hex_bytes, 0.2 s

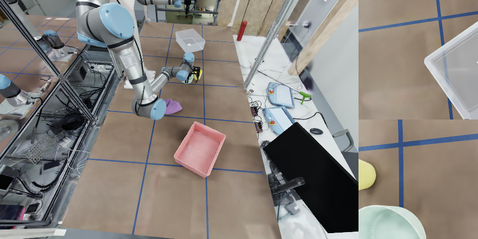R 90 928 1045, 2 96 27, -8 27 -96, 3. L 114 767 1973, 3 99 11, -19 11 -98, 88. Camera 1016, 2 82 57, 100 -3 0

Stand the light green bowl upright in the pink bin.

800800800800800800FFF800800800800800800000
